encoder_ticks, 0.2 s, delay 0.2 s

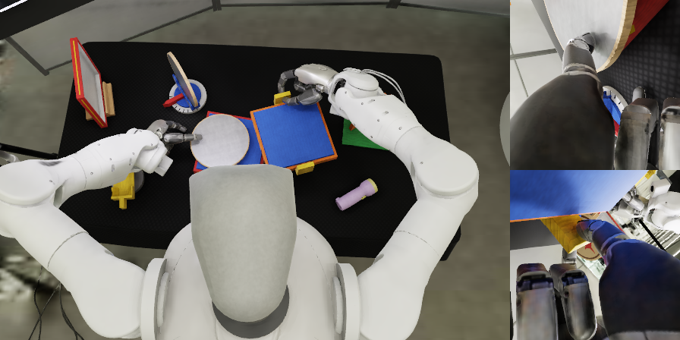R joints 91 -37 -23 68 -60 2 20, 548 -68 160, -17 65 -74, -97 -25 0, 11, tips -38 -86 195, -37 -104 195, -22 -79 98, -2 -81 91, 17 -86 81. L joints 92 -54 -38 96 -12 -25 -20, 468 195 46, 12 -74 -66, 49 62 -62, 79, tips -54 53 198, -53 145 198, -24 80 97, -4 80 92, 15 86 82. Camera -12 -11 1218, 31 1 -95, 3 -100 0
3081,1626,1782,2820,1369,2072,2272,11,-38,-86,195,-37,-104,195,-22,-79,98,-2,-81,91,17,-86,81,3095,1434,1615,3137,1912,1758,1826,79,-54,53,198,-53,145,198,-24,80,97,-4,80,92,15,86,82

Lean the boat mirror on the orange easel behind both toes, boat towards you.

3081,1626,1782,2820,1369,2072,2272,0,-38,-86,195,-37,-104,195,-22,-79,98,-2,-81,91,17,-86,81,3082,1368,1633,3150,2025,1798,1870,65,-51,59,198,-52,142,198,-24,80,97,-4,80,92,15,86,82
